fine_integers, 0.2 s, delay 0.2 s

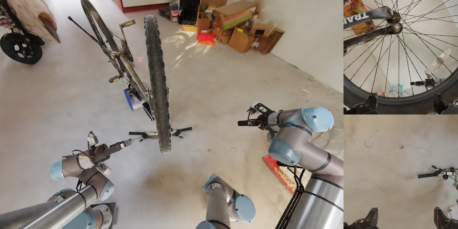R 378 -458 617, 48 2 -88, -2 100 1, 87. L 315 148 610, 35 -94 2, -48 -16 86, 88. Camera 74 -3 1175, 56 -8 -82, -8 -100 4
37792,-45790,61671,-237,26390,261,8718,31522,14835,60970,15846,-1356,6976,8760

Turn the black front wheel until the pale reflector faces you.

done
